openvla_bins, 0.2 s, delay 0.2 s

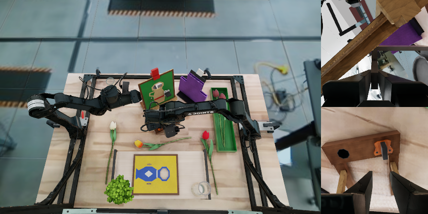R 10 74 999, -15 19 97, -95 26 -20, 23. L -64 -68 959, 94 -28 21, -22 -1 98, 10. Camera 1040, 0 -42 -91

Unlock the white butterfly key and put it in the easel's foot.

135 115 112 155 101 178 77 128 128 128 128 128 128 0
